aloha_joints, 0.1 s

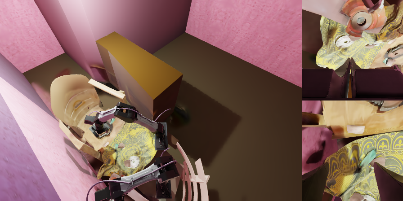R joints -6 135 97 -36 -3 38, 476 -172 194, 27 2 -96, -67 -71 -21, 75. L joints 19 83 65 -64 2 -60, 251 196 348, 13 0 -99, 97 -21 13, 1. Camera 76 261 1334, 0 -56 -83, -100 1 0
[0.328, 1.454, 1.127, -1.121, 0.039, -1.040, 0.01, -0.103, 2.356, 1.693, -0.635, -0.055, 0.668, 0.86]

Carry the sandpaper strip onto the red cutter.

[0.378, 1.508, 1.089, -1.072, 0.080, -1.151, 0.02, -0.088, 2.493, 1.798, -0.606, -0.063, 0.730, 0.85]
